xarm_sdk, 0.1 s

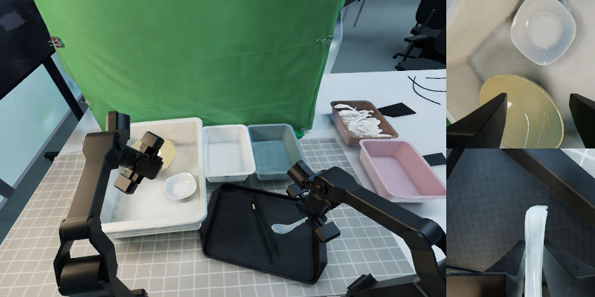R 235 -209 112, 10 -7 -99, -94 -33 -7, 10. L 385 289 240, 44 -19 -88, -71 52 -47, 45. Camera -75 71 794, 69 -3 -72, -6 -100 -1
right.set_servo_cartesian([234.8, -208.7, 112.4, -176.1, -5.7, -71.0])
right.set_gripper_position(97)
left.set_servo_cartesian([384.8, 288.7, 240.4, -151.8, 5.2, -123.4])
left.set_gripper_position(446)

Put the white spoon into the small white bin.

right.set_servo_cartesian([236.6, -208.6, 121.4, -175.6, -5.9, -71.1])
right.set_gripper_position(0)
left.set_servo_cartesian([384.8, 288.7, 240.4, -151.7, 5.1, -123.5])
left.set_gripper_position(453)
